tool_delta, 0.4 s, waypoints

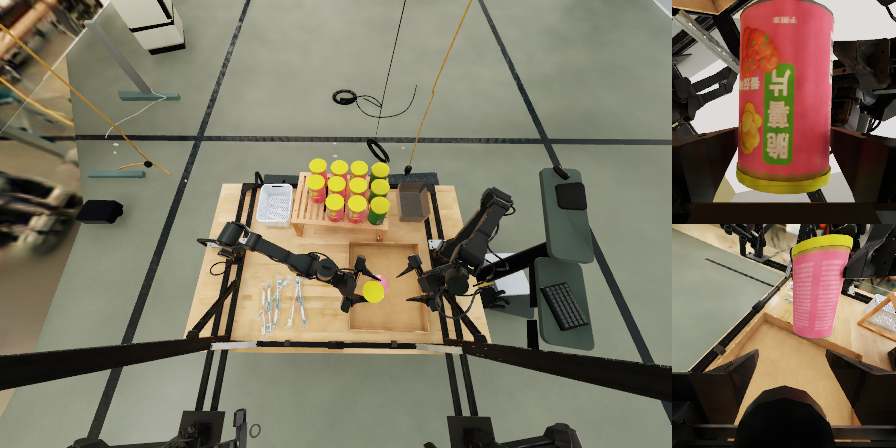R 230 819 118, -79 57 -21, -36 -18 91, 79. L 117 775 106, 95 13 -28, 31 -44 84, 69. Camera 1014, -1 91 41, 100 1 0

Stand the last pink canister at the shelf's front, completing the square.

R500500500500500500501 L518573421473524469490
